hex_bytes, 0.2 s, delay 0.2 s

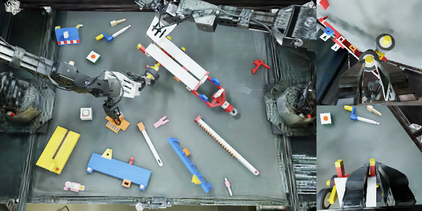R -12 853 593, -40 87 30, 60 -1 80, 10. L -39 875 424, 71 61 35, -69 49 53, 17. Camera 993, 0 93 35, 100 0 0

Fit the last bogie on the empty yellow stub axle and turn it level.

800800800800800800FFF7EA7F681A800800800FFF
